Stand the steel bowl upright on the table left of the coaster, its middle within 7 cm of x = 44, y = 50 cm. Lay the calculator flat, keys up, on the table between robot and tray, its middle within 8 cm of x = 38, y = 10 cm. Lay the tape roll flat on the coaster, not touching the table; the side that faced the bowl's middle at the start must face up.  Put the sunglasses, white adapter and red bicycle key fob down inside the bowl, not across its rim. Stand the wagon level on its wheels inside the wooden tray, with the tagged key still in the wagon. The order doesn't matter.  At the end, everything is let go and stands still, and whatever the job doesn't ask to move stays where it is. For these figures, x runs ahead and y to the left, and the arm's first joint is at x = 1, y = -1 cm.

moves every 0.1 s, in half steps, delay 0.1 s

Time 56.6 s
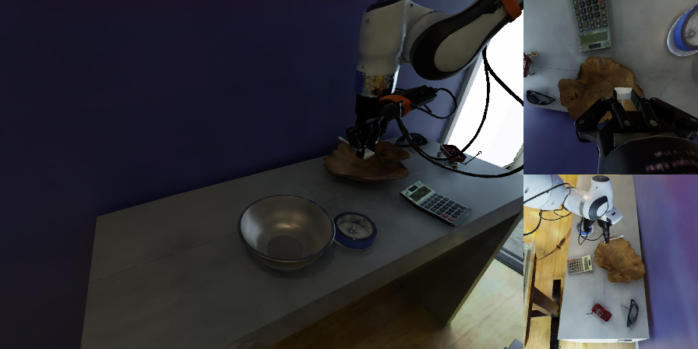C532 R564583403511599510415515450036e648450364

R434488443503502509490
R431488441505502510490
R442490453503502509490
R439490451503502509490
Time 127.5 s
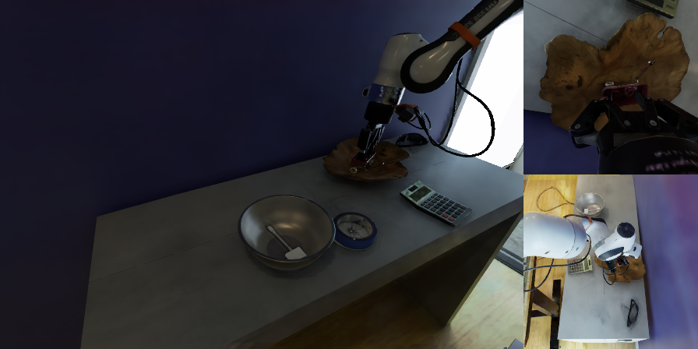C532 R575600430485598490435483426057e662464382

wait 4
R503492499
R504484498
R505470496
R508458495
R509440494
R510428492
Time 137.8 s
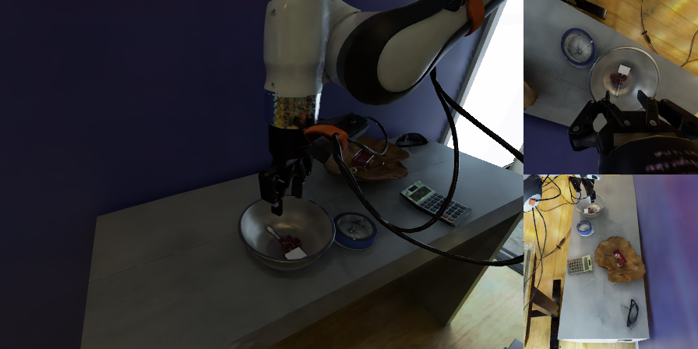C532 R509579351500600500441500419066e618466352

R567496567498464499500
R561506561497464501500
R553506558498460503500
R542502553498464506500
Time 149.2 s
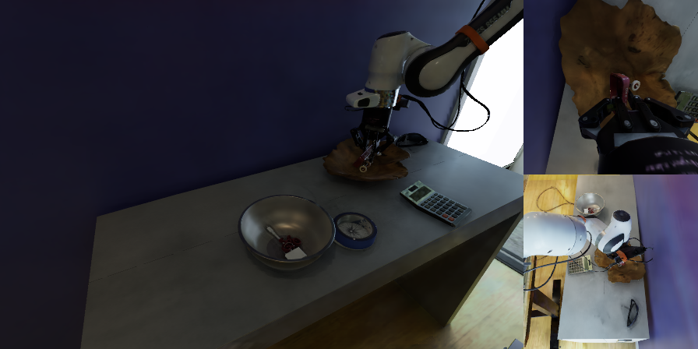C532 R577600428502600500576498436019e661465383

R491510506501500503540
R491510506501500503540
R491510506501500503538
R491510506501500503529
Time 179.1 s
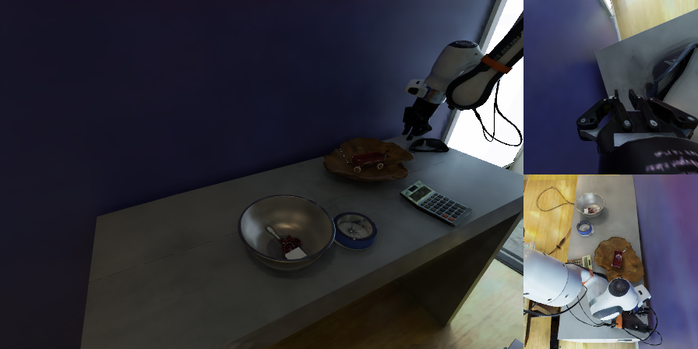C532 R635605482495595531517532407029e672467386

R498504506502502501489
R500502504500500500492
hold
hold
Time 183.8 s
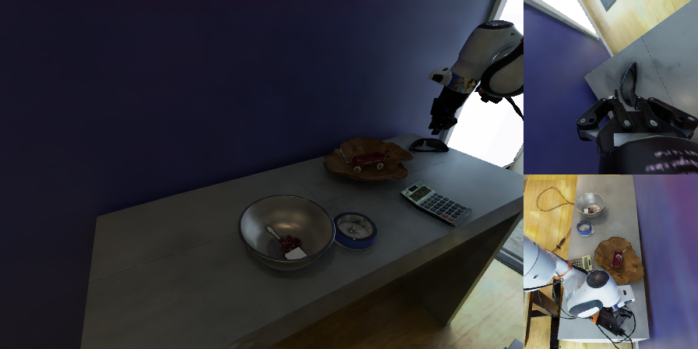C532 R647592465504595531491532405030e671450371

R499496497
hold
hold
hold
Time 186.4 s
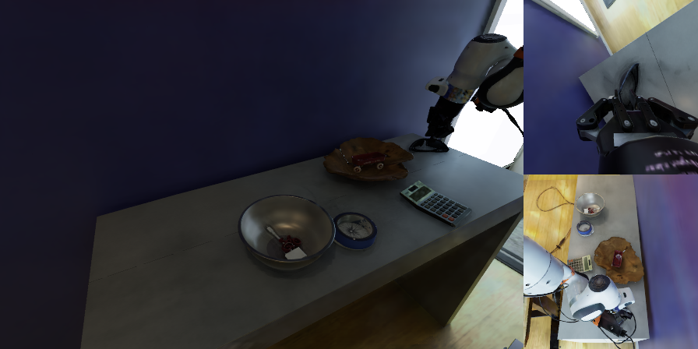C532 R647601467503595531496531405030e669455377

R498522522
R499522521
R500520519
R499518516
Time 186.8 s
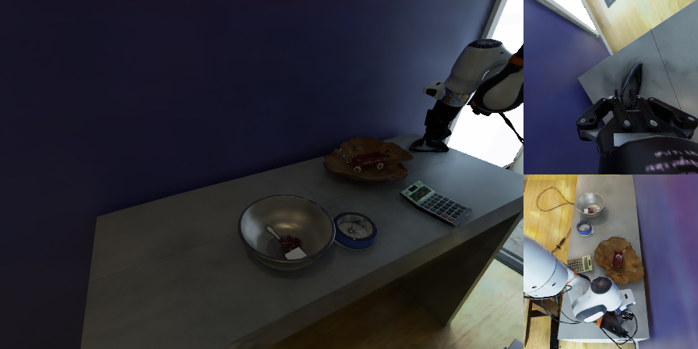C532 R647604468503595531496531405030e668458379

R497514515503502499489
R499510513503502499489
R497506512503500499492
R498504511
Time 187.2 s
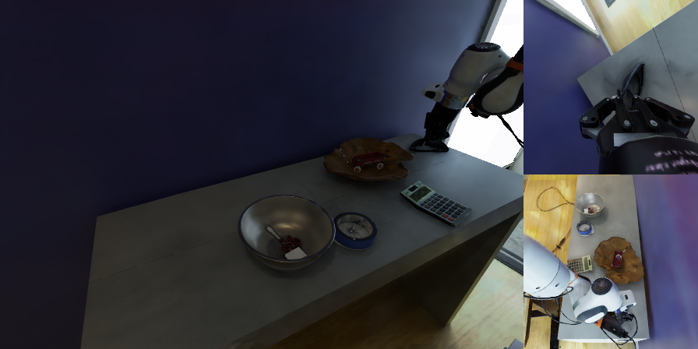C532 R647605469503595532496532405018e667459380

R500502512
R501502510
R499502509
R498502506
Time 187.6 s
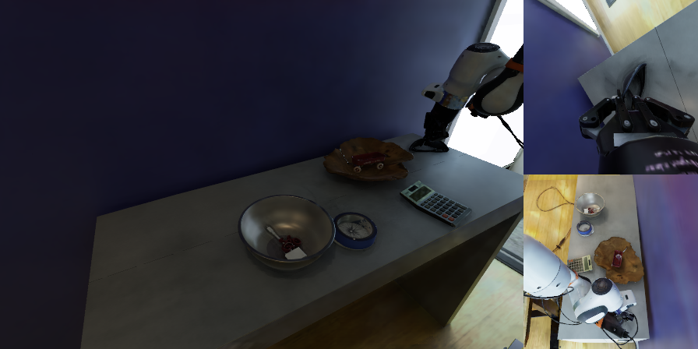C532 R647605470503595532496532405018e667460380

R498502503
hold
R500500500500500500481
R501500498500500500481
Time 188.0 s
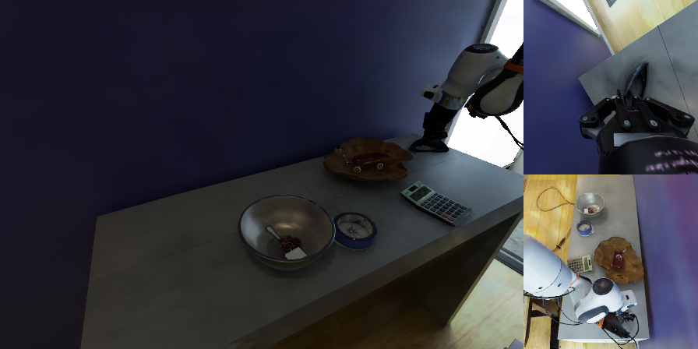C532 R647606470503595532496533406017e667460381

R501500498500500500484
R501500498498500499492
R501498498500500500492
R501498498500500500492
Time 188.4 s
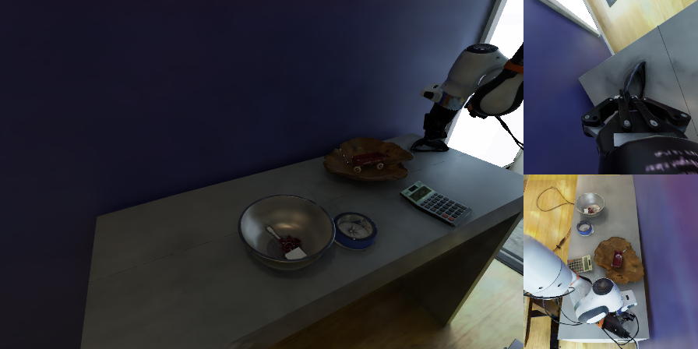C532 R647606470503595532496533406008e667459380

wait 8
R500450496
R500402493
R491360480497502501492
R487334461494502498492
R470362436492502497492
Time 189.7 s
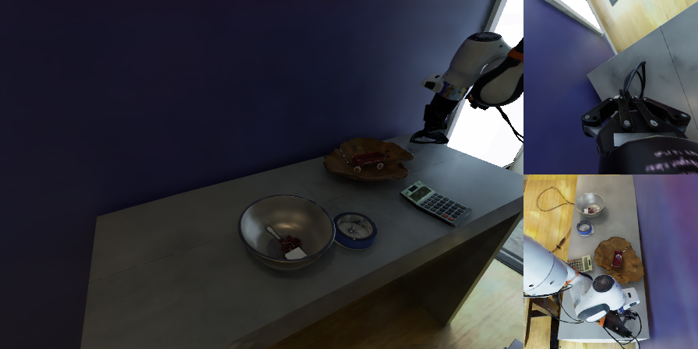C532 R645592473502594534494534406008e669453375

R457402415489502498492
R444442402488502497492
R458474418487502499492
R454488423488504500492
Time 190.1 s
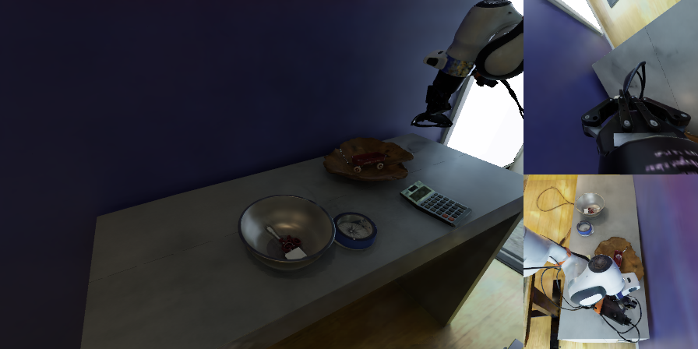C532 R638579465503594533494533406008e670444365

R449494424488508500492
R439494421490508501492
R447492430491508499492
R446490429491508499492
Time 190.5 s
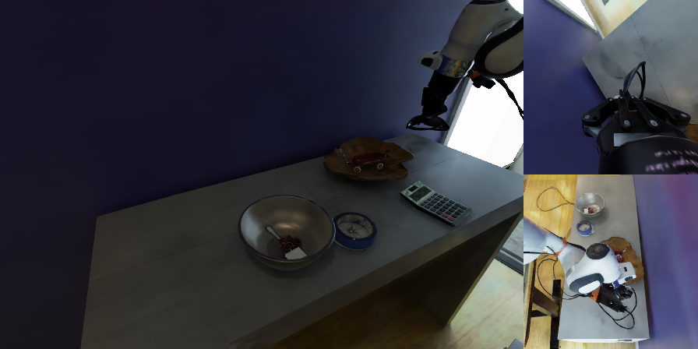C532 R628579456502595530492530405008e668442361

R446488429491508499492
R440488423489508498492
R451488433492508497492
R449488431492508497492
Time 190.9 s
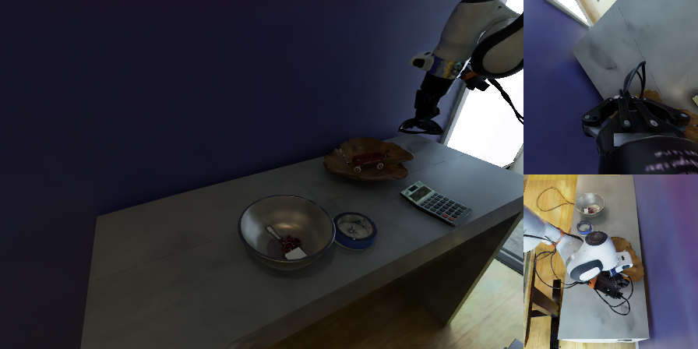C532 R618579448502596527490528404008e665441358

R448488429492508497492
R442490424489508498492
R452490434491508496492
R451490433492508497492
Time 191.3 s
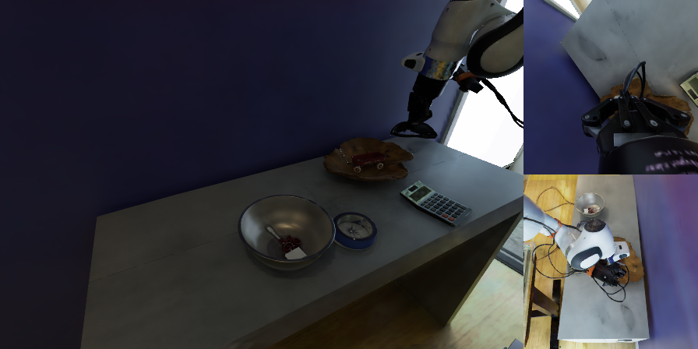C532 R609579440502597525487525404008e662440356

R447490430492508497492
R442490424491508499492
R452490434491508499492
R451490433491508496492
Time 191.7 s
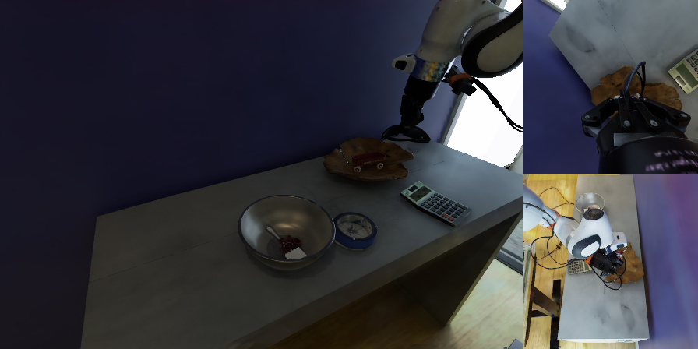C532 R599579432501597523485523404008e659439354

R449490431491508496492
R442490427491508496492
R451488440492506497492
R446488439492506497492
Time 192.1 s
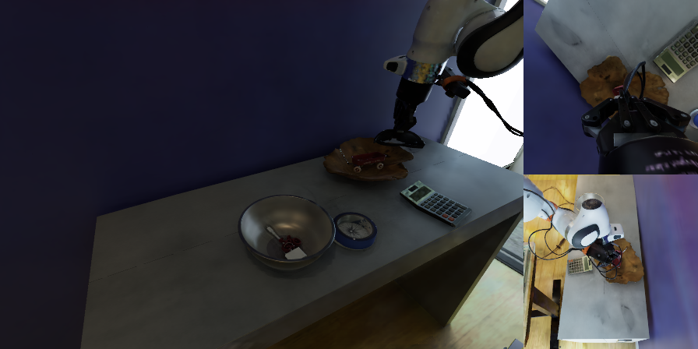C532 R590579423502598521482521404008e657439352

R444488440492508497492
R435488434492508497492
R446490444492508497492
R441492443491508496492
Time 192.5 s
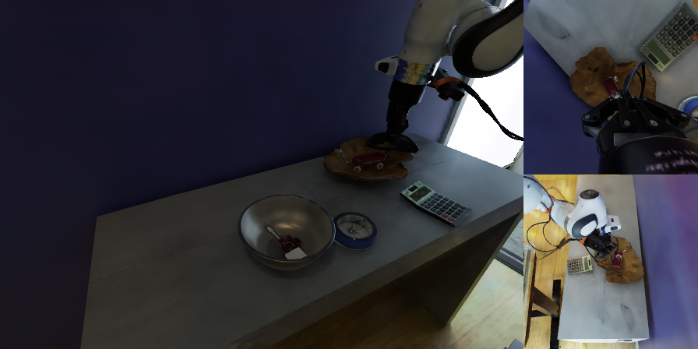C532 R582578415501598519480519404008e654439350

R438494441491508496492
R430496436489508498492
R439498444489506498492
R438502441489506498492
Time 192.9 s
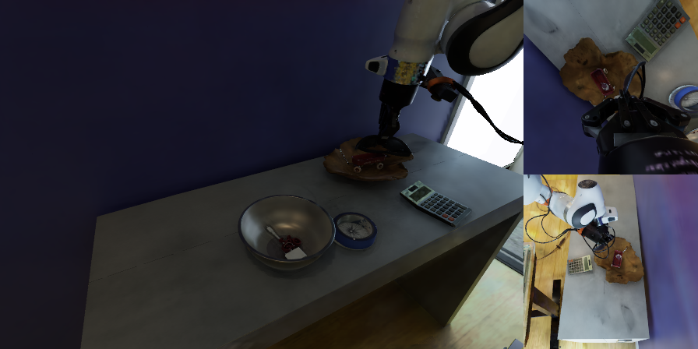C532 R573576407501598518477517404008e652439349

R435502442488508497492
R428502435488508497492
R437502443488506497492
R434502441489506498492
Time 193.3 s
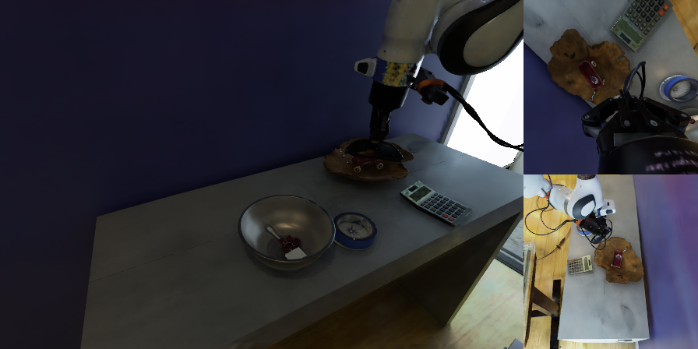C532 R564576399501599515475515404008e648440349

R433502438488508497492
R426502433488508497492
R438502441488506497492
R435502439488506497492
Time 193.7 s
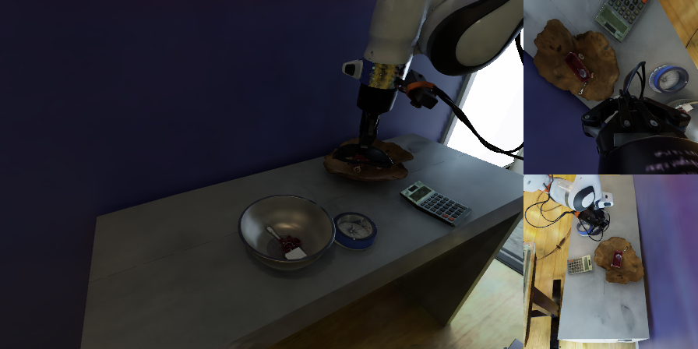C532 R554576392500599513472513405008e644442349

R433502438488506497492
R426502431488508497492
R436502440488506497492
R434502436488506497492
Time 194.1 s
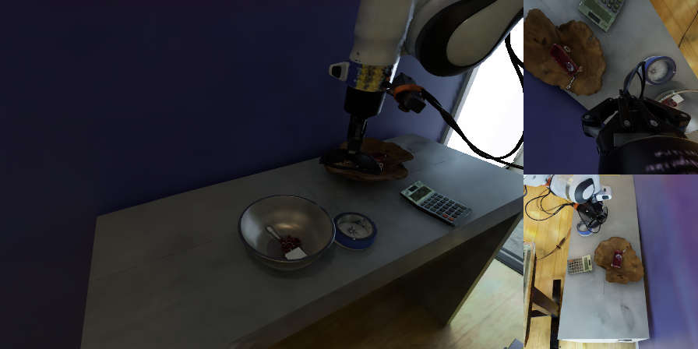C532 R545576384500599511470511405008e640445349

R432502435488506497492
R426500431488508497492
R437502438489506495492
R436502437487506494492
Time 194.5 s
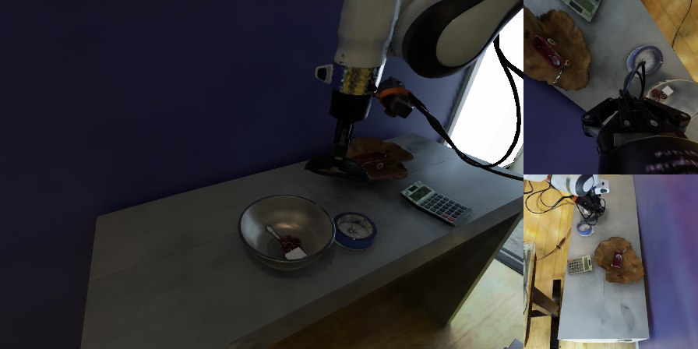C532 R536576376499600509468509406008e635448349

R432502435487506494492
R424500430486508496492
R436500437488506497492
R435502434486506496492
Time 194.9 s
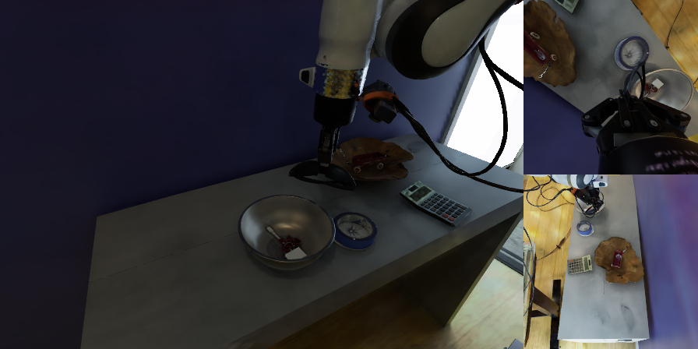C532 R526575369499600507466506406008e630452349

R433504433486506496492
R427506429486508496492
R439506437486506496492
R447532442487506494492
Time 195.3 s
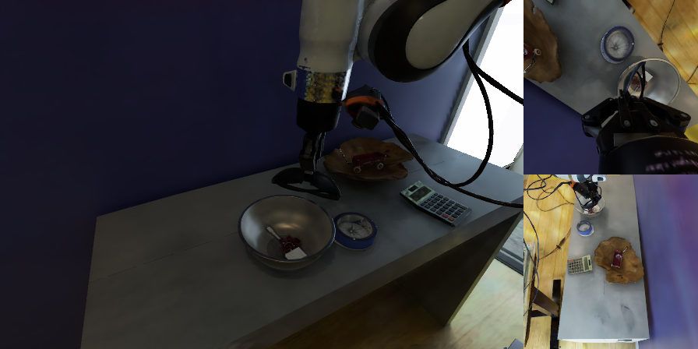C532 R517576361498600505463504407008e624456348

R454554449489504495492
R457576453489504495492
R467562467492504495492
R474570481493502496492
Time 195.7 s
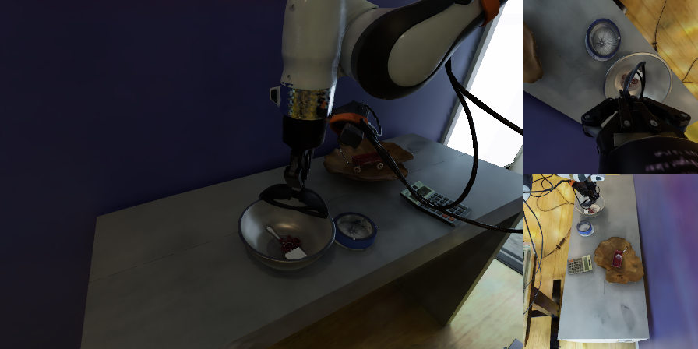C532 R512582355499600502462501408008e620462348

R481568493
R486566500
R487562499
R488552497
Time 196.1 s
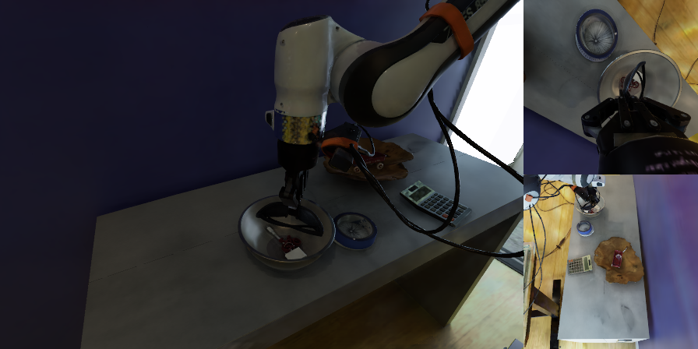C532 R511593354501600500461500408008e615469350

R487538494
R487530494
R487524494
R488522497
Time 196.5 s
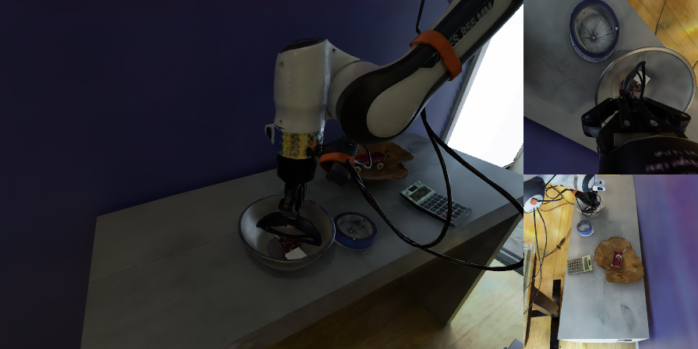C532 R511599354501600500461500408008e613472350

R489522495
R489524495
R491524496
R491520496
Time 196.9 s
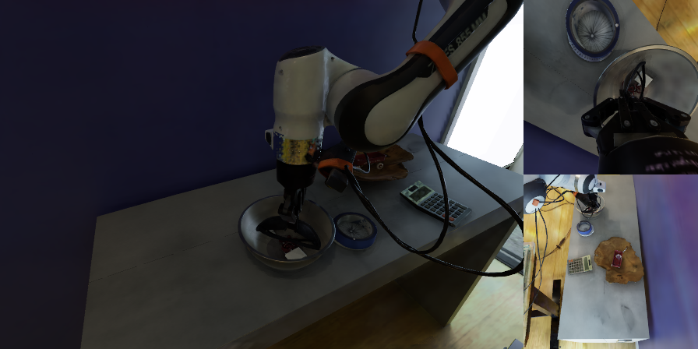C532 R511602354501600500461500408008e612474350

R491514496
R492510495
R493508496500500500518
R493508496500500500518
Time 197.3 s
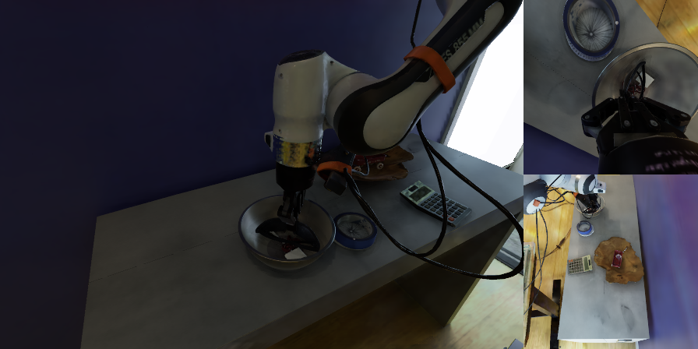C532 R511602354500600500461500408008e612474350

R493508496500500500517
R493508496500500500509
R494504498
R496500500
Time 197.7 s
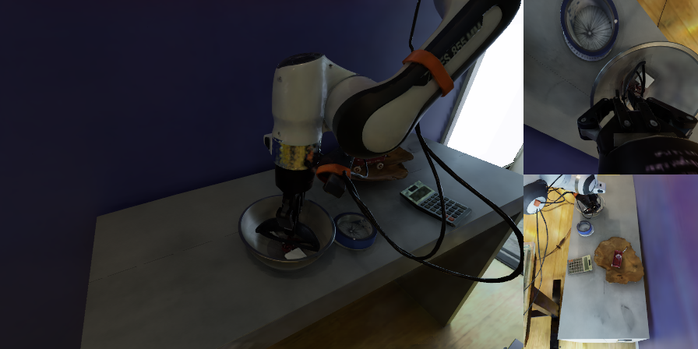C532 R510604353500600500461500408025e611475350

hold
hold
hold
hold
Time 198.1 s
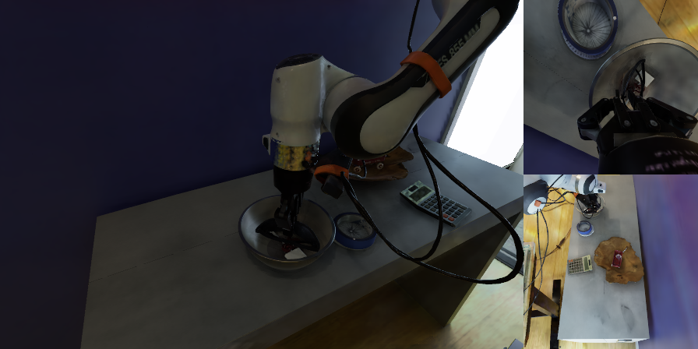C532 R509604353500600500461500408025e611475350

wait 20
R503454499
R503410499
R504370498
R506346494
R521340490497498501540
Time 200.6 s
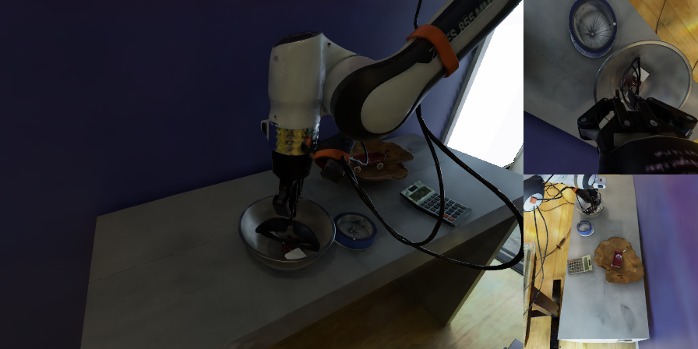C532 R508590354500600501460501408025e615469348

R534346488496496500540
R552356486496496500540
R563364483496496500540
R551408488497496501540
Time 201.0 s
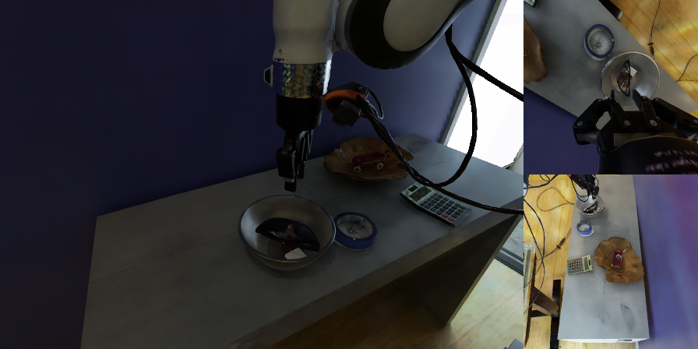C532 R512567353500600500459500409054e622457346

R537448491498496499533
R522484492498496499524
R510502492496496500515
R502508494494496501507
